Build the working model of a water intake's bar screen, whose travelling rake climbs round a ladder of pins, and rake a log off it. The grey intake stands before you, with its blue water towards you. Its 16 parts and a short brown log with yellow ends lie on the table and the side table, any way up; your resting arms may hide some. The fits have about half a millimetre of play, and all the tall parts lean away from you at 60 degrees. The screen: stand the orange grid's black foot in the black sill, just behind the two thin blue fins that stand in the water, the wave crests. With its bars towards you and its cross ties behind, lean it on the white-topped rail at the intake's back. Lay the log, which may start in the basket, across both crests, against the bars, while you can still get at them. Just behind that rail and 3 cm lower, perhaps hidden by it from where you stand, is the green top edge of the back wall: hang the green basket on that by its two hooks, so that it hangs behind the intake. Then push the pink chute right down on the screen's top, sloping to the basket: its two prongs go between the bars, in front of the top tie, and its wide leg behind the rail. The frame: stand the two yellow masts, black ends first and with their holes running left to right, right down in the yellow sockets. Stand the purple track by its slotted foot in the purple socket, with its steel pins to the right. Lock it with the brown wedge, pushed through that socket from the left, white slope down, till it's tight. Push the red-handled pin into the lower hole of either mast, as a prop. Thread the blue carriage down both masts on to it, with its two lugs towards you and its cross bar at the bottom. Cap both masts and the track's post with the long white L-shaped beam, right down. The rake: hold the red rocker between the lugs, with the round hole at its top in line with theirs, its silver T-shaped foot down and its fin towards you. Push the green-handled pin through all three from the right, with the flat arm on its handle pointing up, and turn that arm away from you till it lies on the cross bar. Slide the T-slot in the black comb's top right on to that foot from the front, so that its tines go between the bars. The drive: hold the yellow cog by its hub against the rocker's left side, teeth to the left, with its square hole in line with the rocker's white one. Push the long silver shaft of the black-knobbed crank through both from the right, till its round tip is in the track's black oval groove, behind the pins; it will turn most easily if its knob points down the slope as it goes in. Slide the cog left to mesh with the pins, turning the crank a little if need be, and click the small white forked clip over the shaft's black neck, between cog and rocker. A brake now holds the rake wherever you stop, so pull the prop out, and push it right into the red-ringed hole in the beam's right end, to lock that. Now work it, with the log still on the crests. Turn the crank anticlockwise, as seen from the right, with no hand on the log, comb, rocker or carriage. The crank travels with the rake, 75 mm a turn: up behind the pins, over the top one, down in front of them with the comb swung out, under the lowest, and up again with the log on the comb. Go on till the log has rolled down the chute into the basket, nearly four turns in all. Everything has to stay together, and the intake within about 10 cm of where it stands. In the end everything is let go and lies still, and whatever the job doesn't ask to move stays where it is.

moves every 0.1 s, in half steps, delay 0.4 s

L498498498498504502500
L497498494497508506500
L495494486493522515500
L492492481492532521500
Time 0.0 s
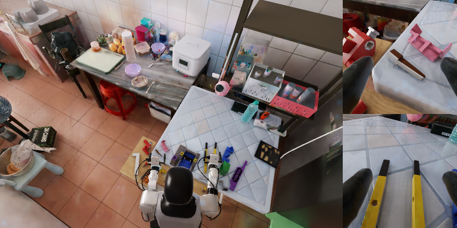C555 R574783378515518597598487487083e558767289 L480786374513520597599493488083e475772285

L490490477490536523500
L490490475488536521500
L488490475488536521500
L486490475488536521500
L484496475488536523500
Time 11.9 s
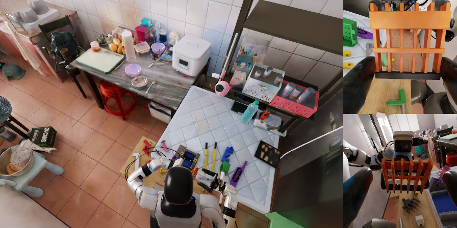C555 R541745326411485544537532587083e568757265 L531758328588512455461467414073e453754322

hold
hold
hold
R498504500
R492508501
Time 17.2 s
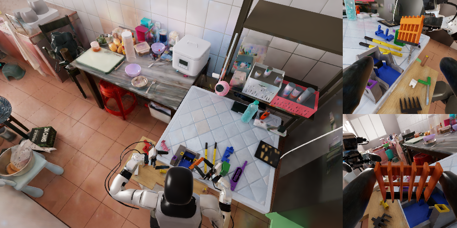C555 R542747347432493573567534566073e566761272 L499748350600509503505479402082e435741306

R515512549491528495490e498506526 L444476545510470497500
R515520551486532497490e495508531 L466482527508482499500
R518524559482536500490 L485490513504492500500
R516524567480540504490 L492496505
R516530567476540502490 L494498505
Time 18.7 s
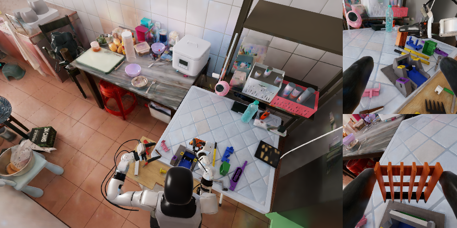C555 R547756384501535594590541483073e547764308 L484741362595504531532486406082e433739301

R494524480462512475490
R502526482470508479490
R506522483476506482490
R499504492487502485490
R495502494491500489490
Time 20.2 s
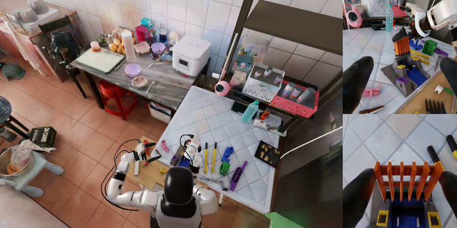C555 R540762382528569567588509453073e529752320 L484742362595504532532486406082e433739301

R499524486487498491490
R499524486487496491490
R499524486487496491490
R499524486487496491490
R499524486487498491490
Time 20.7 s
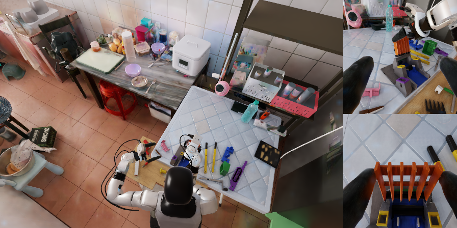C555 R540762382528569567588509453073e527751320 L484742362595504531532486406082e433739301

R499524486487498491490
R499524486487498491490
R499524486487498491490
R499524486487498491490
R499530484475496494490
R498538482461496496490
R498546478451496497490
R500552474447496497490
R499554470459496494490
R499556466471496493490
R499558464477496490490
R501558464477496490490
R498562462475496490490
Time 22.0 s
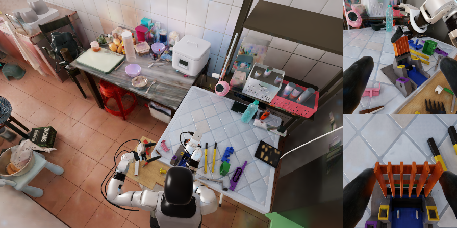C555 R540763383525579555588505453073e526745325 L484742362595504531532486406082e433739301

R498566458475496492490
R500566458475496490490
R500566460473496490490
R500564460471496491490e489512485
R500566460471496493490e489510485
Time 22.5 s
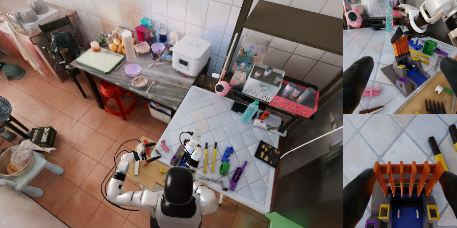C555 R540763382525579556588505453073e526744325 L484742362595505531532486406082e433739301

R500566460471496493490
R500564460471494493490
R500564460469494491490
R498564460469494491490
R500564460469494491490
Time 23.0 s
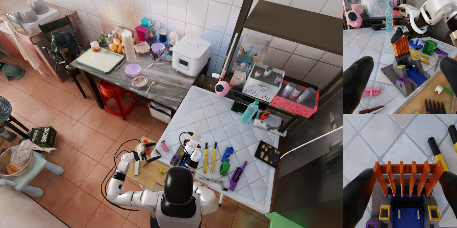C555 R539763382526578557588506452073e525745324 L484742362595505531532486406082e433739301

R500564460469494491490
R500564460469494491490
R500564460469494491490
R500564460469494491490
R500564460471494491490
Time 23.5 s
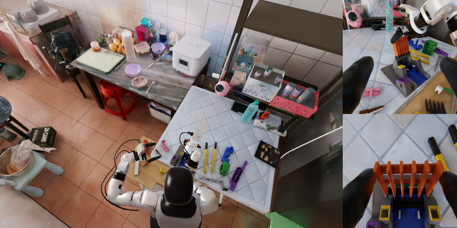C555 R540763382526578557587506452073e525745324 L484742362595505531532486406082e433739301

R500500500500500500490
hold
R502500502
R500502500496498496490
R496504498495496494490
R494502497495494494490
R494500497495494492490
R496498498493494495490
R496494502493494495490
R495490494489494495490
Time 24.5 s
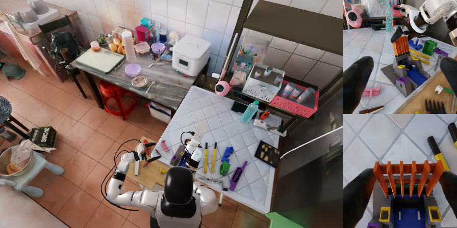C555 R541763383525579556586508450073e525744325 L484742362595505531532486406082e433739301

R493488487487492493490
R490498483489492493490
R483506488493490495490
R486502495500494496490
R486498501504494496490
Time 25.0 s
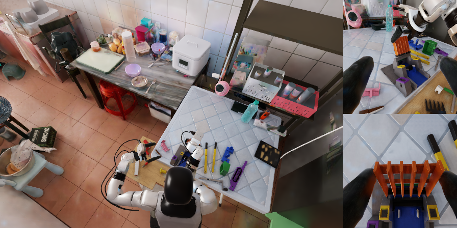C555 R541763382524582552586507449073e526743326 L484742362595505531532486406082e433739301

R488494505505494493490
R487488507505494493490
R485486507506494495490
R486492505504494496490
R486498503504494496490
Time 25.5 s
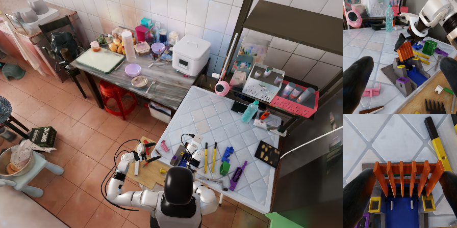C555 R541769378523587544587502450073e526745325 L484742362595505531532486406082e433739301

R486496503502492496490e488494497
R486494503502492496490e486492497
R490496501500494496490
R490494501501494494490
R488494501501494494490
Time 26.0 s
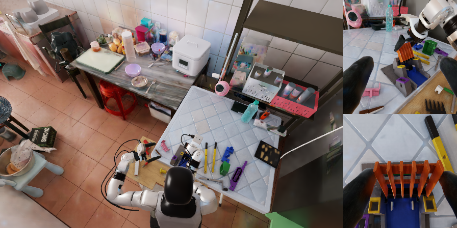C555 R541770378523586545586503450073e526746324 L484742362595505531532486406082e433739301

R488494501501494494490
R488494501499494494490
R490494503500494496490
R492496503
R496496502
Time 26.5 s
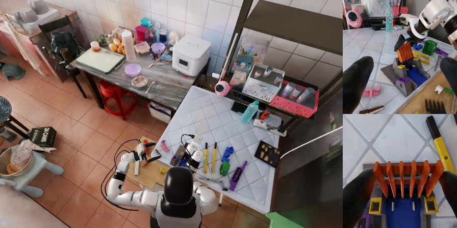C555 R540770378523586546587504450073e525745324 L484742362595505531532486406082e433739301

R498496502
R498496502
R500496502
hold
hold
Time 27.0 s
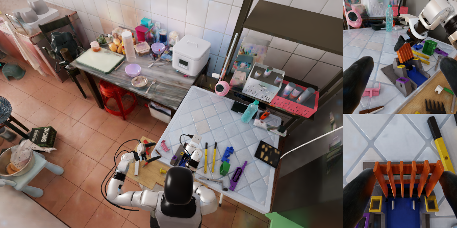C555 R539770378523586545588501452073e525745324 L484742362595505531532486406082e433739301

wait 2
R500494504504502502490
R500492504508502503490
R501492506509504505490
R501494508507504505490
R501496506504504504490
R502496504
R502496504
R502496504
R502496504
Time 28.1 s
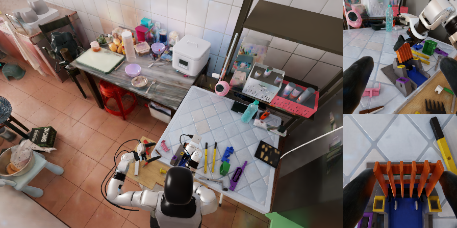C555 R538769378522585547587504452073e524745323 L484742362595505531532486406082e433739301

R502498502
hold
hold
hold
hold
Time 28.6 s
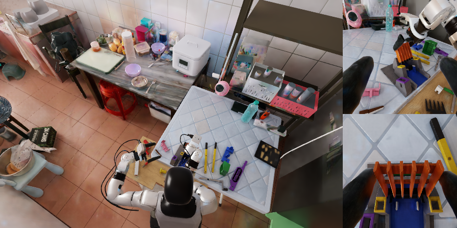C555 R539769379522585548587505451073e525745323 L484742362595505531532486406082e433739301

R502500500502500500490
R502502500
R500504498
R498508496498498502490
R498510496496498502490
R495510494494498505490
R495512494492500505490
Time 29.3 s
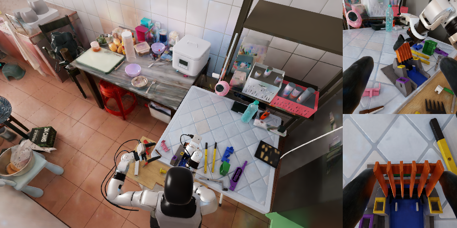C555 R539769379522585549587506451073e525746323 L484742362595505531532486406082e433739301

R495514492490500505490
R493516491488498505490
R493518491486498505490
R493518491487498507490
R493518491487498507490
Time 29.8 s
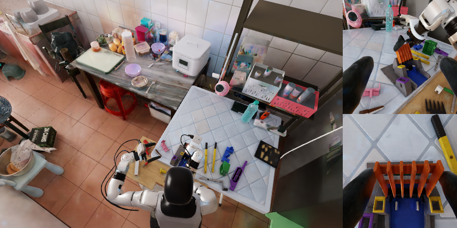C555 R539771378520586547587507451073e525746323 L484742362595505531532486406082e433739301

R493514493490498505490
R493510495494498503490
R496506496
R496504498
R496504498
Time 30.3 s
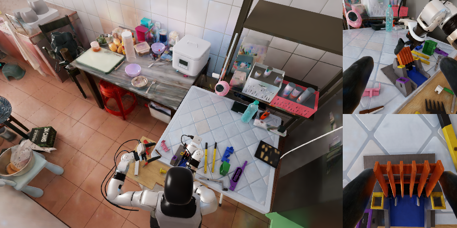C555 R538774376516590540587506450073e525744324 L484742362595505531532486406082e433739301

R496504498
R498504498
hold
hold
hold
hold
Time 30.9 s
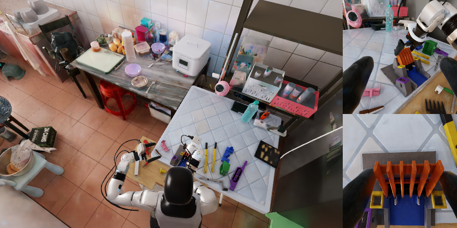C555 R537775376516591538587506451073e525744324 L484742362595505531532486406082e433739301

R500498502
R502496502502500500490
R502496502502500500514
R502496502502502500510
R502496502502502500509
R502498502
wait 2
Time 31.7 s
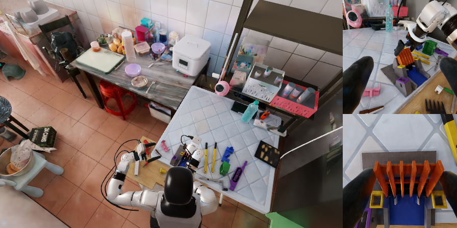C555 R537775376515591538587506451074e525744324 L484742362595505531532486406082e433739301

hold
R507488507
R511476513
R514468519
R514468519
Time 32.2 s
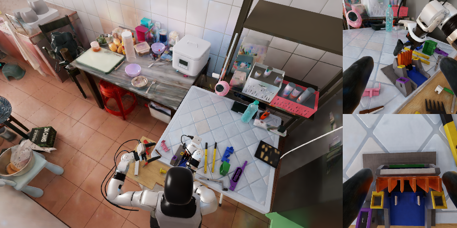C555 R537774376516591539587506450082e525744325 L484742362595505531532486406082e433739301

R514468519
R512468519
R528476521502506502461
R544480522508516501461
R561480526516526499475 L514508505497494506500
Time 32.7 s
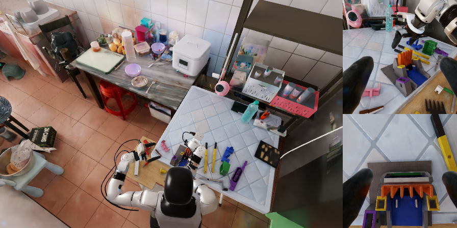C555 R540769380516590540586507450082e527740328 L484742362595505531532486406082e433739301

R567478528520528498494 L531516507493488513500
R563480524516526497500 L537518505493488513500
R566488518520524494500e520508502 L545522506491486515500
R573496511523522492500e522522494 L553528511490482517500
R575500505521520490500 L551528507488484517500
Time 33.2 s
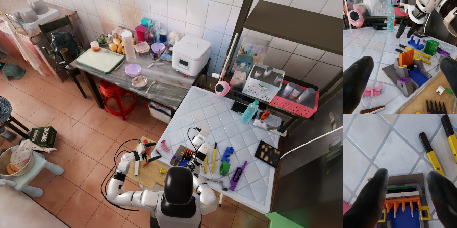C555 R549763385520588543581510442044e533737332 L485742363594507534535487407082e433739301

R575500503525518488500 L551534505486484517500
R578504501529516485500 L553538507484482520500
R574504499527514485500 L551536505486484517500
R572498499531512485500 L553542503484482520500
R574502497533512485500 L553546503482480522500
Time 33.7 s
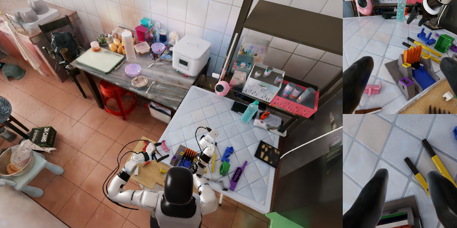C555 R564762388531580551571517431044e539742331 L494746365587520545548487413082e434738305

R572502495529512485500 L550540501484484522500
R567494486532504479500 L552548501482482524500
R566494472534498475500 L561550506483478528500
R550488475526498479500 L544540502486484521500
R540478474528494477500 L541546504484482524500
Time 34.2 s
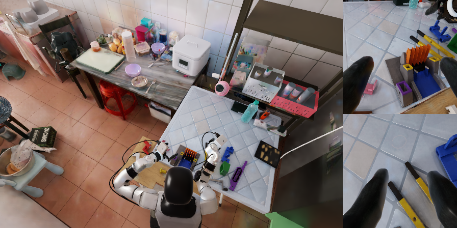C555 R580767387543565562566523429044e547753323 L506751368576535555562487422082e439742316

R543482462528490473500 L549546511484478526500
R541486464522496478500 L549530505490486519500
R535476465524492478500 L539536510488482523500
R540482454528488473500 L549538513488478525500e597512525
R538488456520494476500 L549526507492484519500e586512518
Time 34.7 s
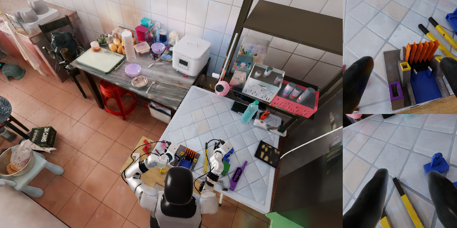C555 R590769381548546574573527437044e554762310 L517759369561551560574490434082e452746328

R520478454520488476500 L539530512492480523500
R506480439518480474500 L546528518492478527500
R511486445512484479500 L549520509494484519500
R501476448512482479500 L515514509497490512500
R494482436510476477500 L501502506503496506500e517508492
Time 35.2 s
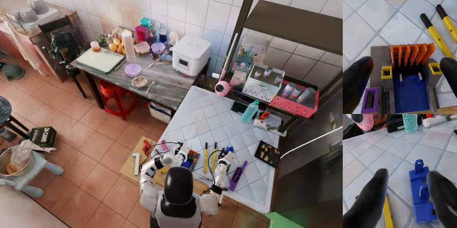C555 R594769373545527585582524449044e558767293 L528766370544566561584495445082e471748334

R498486440508482479500 L508492499e517510492
R496488440508480477500 L506490501506502501500
R491494430506478475500 L504488504506502501500
R496492438506482477500 L508492499
R491494443504482482500 L508496497
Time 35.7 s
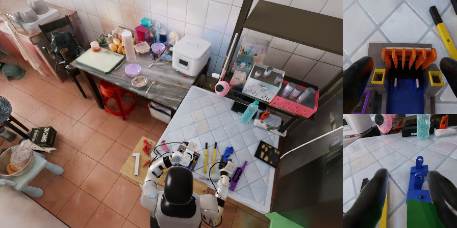C555 R591768361530515594593517468044e558766277 L534770371532573561589500453082e482747335

R486506435500478484500 L504498498
R487516429497480484500 Le511512491
R483518431497478486500 Le511514491
R479524430493478489500
R477530426491478491500 L496502504
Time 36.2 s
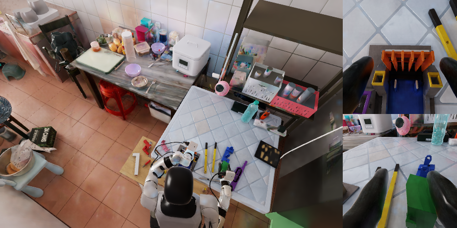C555 R584769350512508599599509487044e556762265 L534769372531572562588502453082e483748335

R475532426489478491500
R473534426489478491500
R475534424489476489500
R475536424489476489500
R475538422487476489500
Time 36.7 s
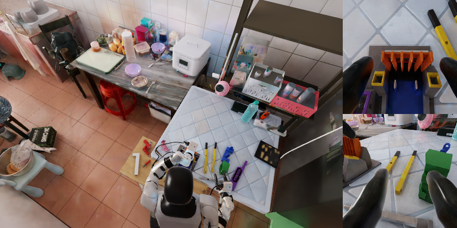C555 R576774336491510599600505508044e553757256 L534769372531572562588502453082e484749334

R477536426487480489500 Le507510491
R489526443489488491500 Le509510491
R495522450489490491500
R498522452489490493500 L496498502
R498524452489492493500
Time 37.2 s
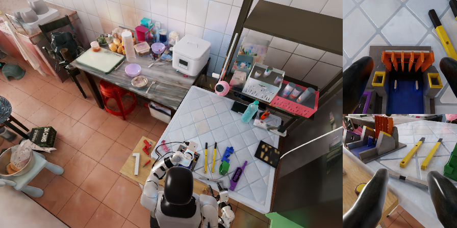C555 R566781323470515594595504530044e551754252 L534769372531572562588502453082e485749334

R500520458489494491500
R504516461489496491500
R505514465489498493500
R507514467491500493500
R509514467491500493500
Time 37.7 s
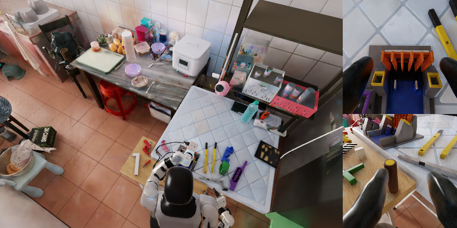C555 R560785316459518590591503541044e550753251 L534769372531572562588502453082e486750333

R509514467491500493500
R509514469489500493500
R512510473491502493500e509484489
R514508477491502493500e509486489 Le505506493
R516506480491504495500 Le505506493
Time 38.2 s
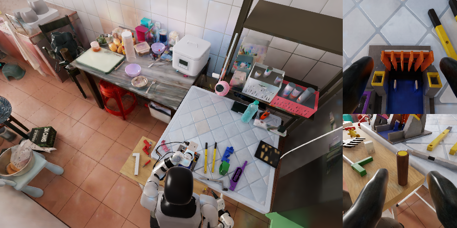C555 R558787312455519587589503545044e550753250 L534769372531572562588502453082e486751333

R521504484493508495500
R521504484493508495500 L496500502
R521504484493508495500
R519502486495506494500
R513502491
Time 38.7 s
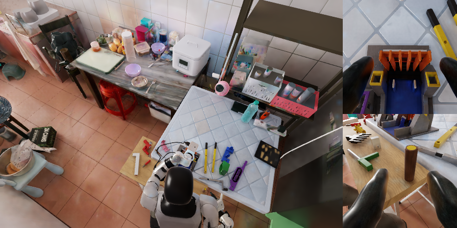C555 R556788311452521585587503549044e551752250 L535769371532572562588502453082e487751332

R508502495
hold
hold
hold
hold
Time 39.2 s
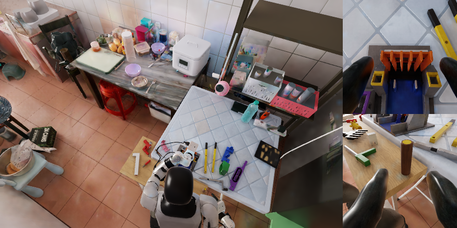C555 R559788309455524586589502546044e551751249 L535769372532572562588502453082e486752332

L500504498513500493500
L498508496525502486500
L499506494534502481500
L504500496538504478500
L507498493540504478500
L507498493540504478500
L507498493540502476500
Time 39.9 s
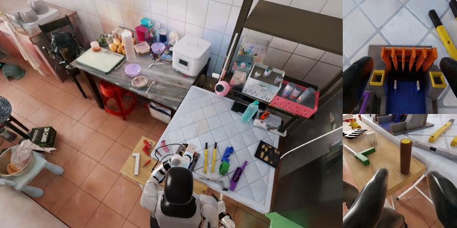C555 R559788309455525586589502546044e551751249 L533771371533568566588502453082e484755330

L505498493540502476500
L505498491540504476500
L503498492540504478500
L511500505527502485500
L518500518515502493500
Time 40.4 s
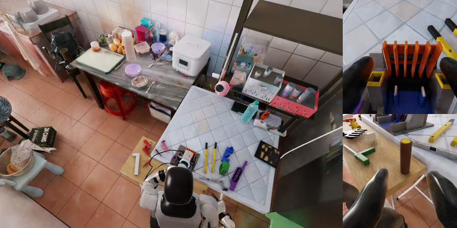C555 R559788309455525586589502546044e551751249 L532774370542539582589502454082e474763321

L514502517
L511504513
L509502513
L509500509
L505500506
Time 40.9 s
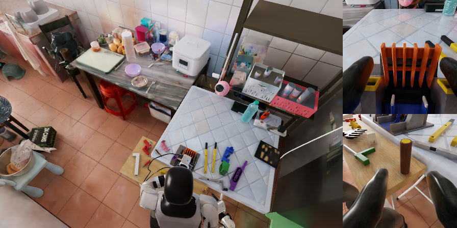C555 R559788309455525586589502546044e551751249 L533775372546518587588501453082e472766317

L504498500500502500460
L504498500500502500460
L500498502500500500460
L500498502500498498460
L500498502500498498460
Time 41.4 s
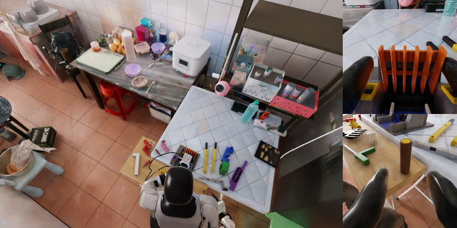C555 R559788309455525586589502546044e551751249 L535776374546517587588502453078e473766318

L498494500
L498492498500500500490
L500488500498500502490
L500488500496500502490
L502492504485498509490
